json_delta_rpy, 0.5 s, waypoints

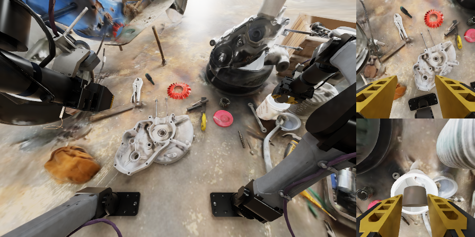R 393 -474 128, 18 -11 -98, -52 -85 0, 42. L 259 207 292, 45 -12 -89, -26 -97 1, 67. Camera 53 -19 531, 51 1 -86, 0 -100 -1

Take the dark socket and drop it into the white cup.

{"right": {"position": {"x": 0.4, "y": -0.4, "z": 0.1}, "rotation": {"roll": -0.1, "pitch": -0.1, "yaw": 0.0}, "grip": 0.58}, "left": {"grip": 0.73}}
